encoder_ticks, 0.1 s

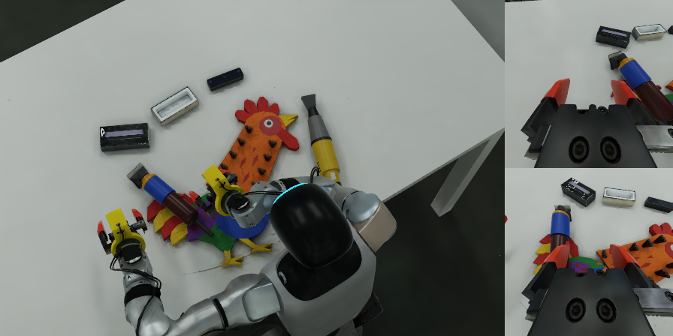R joints -55 -1 47 -8 84 37 -88, 306 71 89, 79 16 -58, 21 -98 2, 64. L joints -45 102 -63 -13 -98 4 6, 333 268 91, 83 -11 -54, -13 -99 0, 66. Camera -291 317 1672, 33 -21 -92, -53 -85 0
1425,2035,2579,1952,3001,2473,1046,64,1541,3209,1335,1895,937,2097,2119,66

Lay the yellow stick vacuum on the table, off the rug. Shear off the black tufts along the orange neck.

1477,1993,2545,1860,3007,2511,1025,65,1541,3205,1337,1834,921,2090,2205,66
